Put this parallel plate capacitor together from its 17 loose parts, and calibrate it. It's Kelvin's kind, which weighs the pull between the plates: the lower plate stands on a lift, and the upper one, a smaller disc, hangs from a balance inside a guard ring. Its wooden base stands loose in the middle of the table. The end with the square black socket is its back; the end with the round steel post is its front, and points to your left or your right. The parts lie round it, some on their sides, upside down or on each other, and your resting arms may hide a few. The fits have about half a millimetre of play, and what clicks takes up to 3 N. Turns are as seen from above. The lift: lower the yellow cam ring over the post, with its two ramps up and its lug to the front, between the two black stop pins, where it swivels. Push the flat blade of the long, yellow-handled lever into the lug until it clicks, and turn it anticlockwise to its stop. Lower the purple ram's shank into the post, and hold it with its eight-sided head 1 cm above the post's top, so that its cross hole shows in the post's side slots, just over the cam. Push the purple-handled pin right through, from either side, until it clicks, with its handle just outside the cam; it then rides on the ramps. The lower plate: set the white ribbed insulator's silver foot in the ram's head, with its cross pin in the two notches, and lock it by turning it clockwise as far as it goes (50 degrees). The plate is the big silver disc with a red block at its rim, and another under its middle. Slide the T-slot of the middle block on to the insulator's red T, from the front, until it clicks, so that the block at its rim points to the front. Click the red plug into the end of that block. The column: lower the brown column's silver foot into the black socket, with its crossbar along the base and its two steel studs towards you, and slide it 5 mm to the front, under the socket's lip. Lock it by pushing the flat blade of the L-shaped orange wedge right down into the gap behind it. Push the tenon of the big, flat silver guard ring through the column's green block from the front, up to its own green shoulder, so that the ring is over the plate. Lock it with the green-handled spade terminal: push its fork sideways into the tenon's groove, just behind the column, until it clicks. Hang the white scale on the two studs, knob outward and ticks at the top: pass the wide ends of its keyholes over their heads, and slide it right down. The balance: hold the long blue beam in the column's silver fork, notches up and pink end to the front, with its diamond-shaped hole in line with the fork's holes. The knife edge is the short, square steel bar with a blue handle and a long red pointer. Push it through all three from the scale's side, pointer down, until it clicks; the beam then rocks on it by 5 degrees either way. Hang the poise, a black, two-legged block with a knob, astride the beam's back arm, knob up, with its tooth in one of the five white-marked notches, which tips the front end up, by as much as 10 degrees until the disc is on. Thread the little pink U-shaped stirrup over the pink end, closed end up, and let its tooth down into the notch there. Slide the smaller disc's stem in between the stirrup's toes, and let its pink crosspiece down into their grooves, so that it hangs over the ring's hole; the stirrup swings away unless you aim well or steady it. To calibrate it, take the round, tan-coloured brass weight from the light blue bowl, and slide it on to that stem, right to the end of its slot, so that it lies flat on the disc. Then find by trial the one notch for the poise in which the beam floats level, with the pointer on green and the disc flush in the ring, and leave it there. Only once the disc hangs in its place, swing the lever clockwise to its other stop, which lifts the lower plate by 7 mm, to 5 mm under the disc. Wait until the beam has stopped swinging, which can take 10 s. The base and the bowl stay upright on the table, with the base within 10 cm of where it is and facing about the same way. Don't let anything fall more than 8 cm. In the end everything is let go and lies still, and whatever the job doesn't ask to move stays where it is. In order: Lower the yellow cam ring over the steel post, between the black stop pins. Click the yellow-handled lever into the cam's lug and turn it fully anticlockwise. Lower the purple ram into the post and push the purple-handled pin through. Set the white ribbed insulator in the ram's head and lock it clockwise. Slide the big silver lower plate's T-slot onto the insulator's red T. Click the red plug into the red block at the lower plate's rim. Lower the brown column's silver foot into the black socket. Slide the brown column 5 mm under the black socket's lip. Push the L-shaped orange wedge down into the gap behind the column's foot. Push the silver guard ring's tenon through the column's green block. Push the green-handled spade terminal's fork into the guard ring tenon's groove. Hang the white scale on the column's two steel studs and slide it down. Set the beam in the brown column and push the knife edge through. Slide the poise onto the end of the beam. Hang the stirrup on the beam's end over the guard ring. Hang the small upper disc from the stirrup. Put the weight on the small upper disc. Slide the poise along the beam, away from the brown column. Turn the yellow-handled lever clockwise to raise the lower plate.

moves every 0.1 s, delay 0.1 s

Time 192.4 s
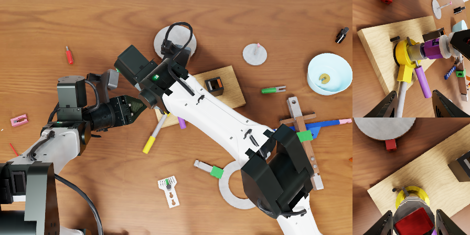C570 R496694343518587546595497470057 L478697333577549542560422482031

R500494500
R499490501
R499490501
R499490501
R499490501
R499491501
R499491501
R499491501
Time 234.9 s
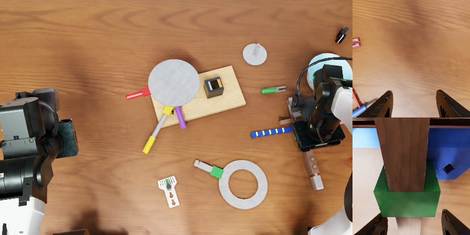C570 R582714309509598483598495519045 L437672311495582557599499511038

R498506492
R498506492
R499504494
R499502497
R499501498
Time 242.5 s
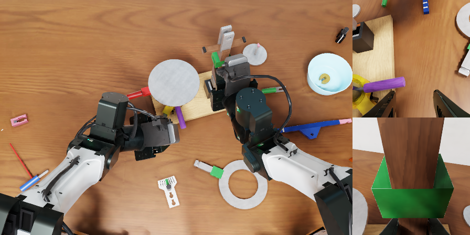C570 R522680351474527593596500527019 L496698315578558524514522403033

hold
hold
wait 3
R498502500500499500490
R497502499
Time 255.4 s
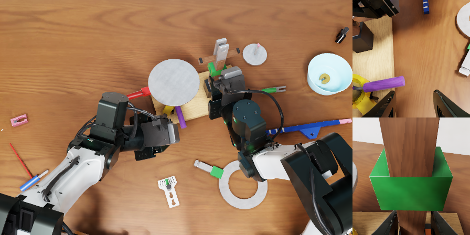C570 R521693351471524593596500529027 L496698315578558525514522403033

R500498501
R500498501
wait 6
R500500498500501500513
R501501495499500500513
R503499489499500499507
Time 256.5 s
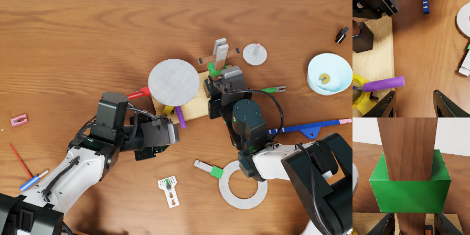C570 R521692351471524593596500530039 L496698315578558525514522403033

R504498484499500499500
R513501479499502497500
R519506477497504495500
R532505479497508490500
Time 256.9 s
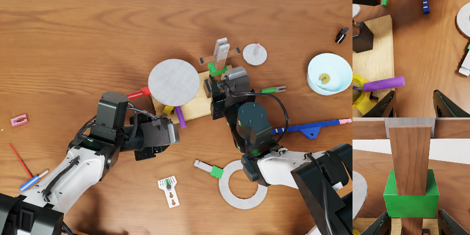C570 R523686347471520594596500529039 L496698315578558525514522403033

R545502483498511486500
R563505487496515479505
R575511488493518473505
R582521486486517466505
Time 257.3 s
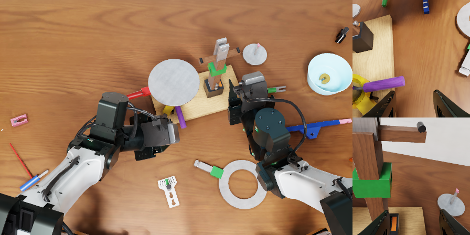C570 R540684344487526596597485517043 L496698315578558525514522403033

R584528485480515462500
R582533482471509462505
R578531482466505463500
R570521481464499470500
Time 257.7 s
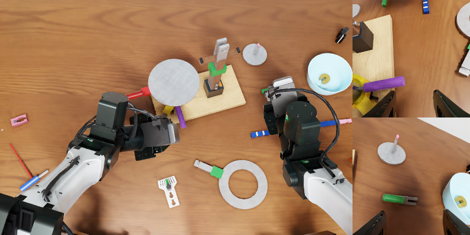C570 R573696335520561577587452516049 L496698315578558525514522403033

R564516480461495477500
R559516473458493487500
R554518470456492495500
R549519463457494504500
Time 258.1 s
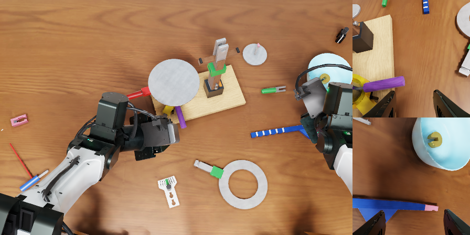C570 R596700322528588538581457539049 L496698315578558525514522403033

R547518460458497510500
R539516461464500514500
R533516463469503516500
R521514471477503514500
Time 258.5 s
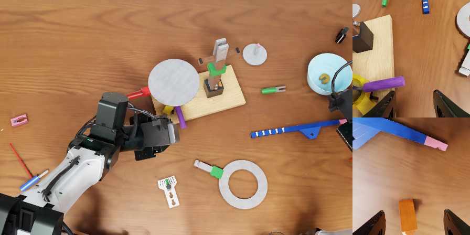C570 R609702309517599501588484546049 L496698315578558525514522403033

R514513478484503511500
R504511488490501507500
R498510493494500505500
R495510496495499504500
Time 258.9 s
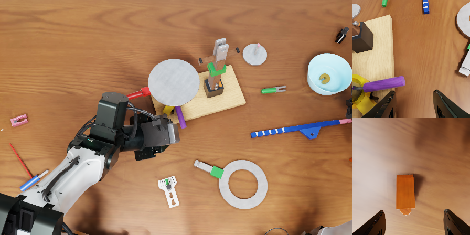C570 R614703305511599491590494543049 L496698315578558525514522403033

R495510496495499504500
R495510496495499504500
R495510495495499504500
R495508496497499503500
R497504498
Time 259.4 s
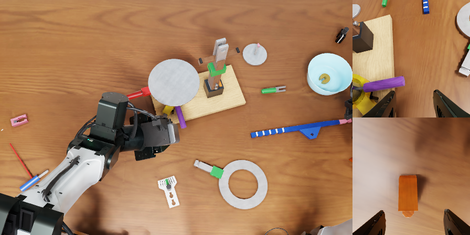C570 R613704304509599488590498544049 L496698315578558525514522403033

R497503498
R498502498
R498502498
R498502498
R498502498
R499501498
R499501498
R499502498
R499501498
R499501499
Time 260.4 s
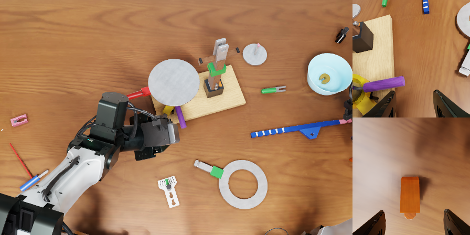C570 R613705304508599487590499544049 L496698315578558525514522403033

hold
hold
R500506499
R501512498
R501519497
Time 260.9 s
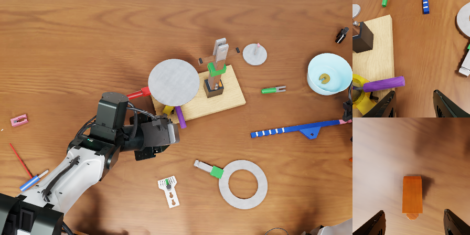C570 R612706303507599486590500544049 L496698315578558525514522403033

R502523497
R502522496
R503520496
R504517497
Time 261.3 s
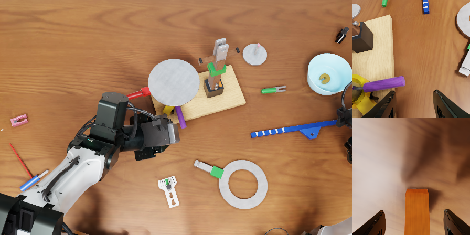C570 R612714302507599486589500545049 L496698315578558525514522403033

R504515498
R504511498
R504507499
R504504499
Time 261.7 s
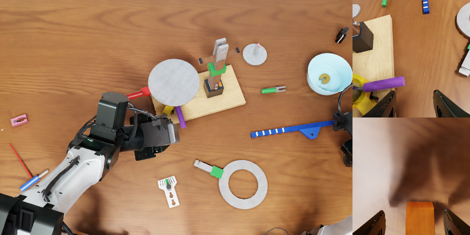C570 R612718301507599486589500545049 L496698315578558525514522403033

R504502500
R504501501
R505501501
R505501501
R505500501
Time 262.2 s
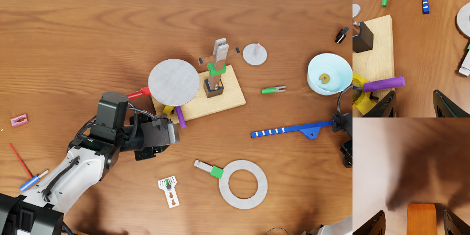C570 R612719301507599486589500545049 L496698315578558525514522403033

R503500501
R502500501
R502500501
hold
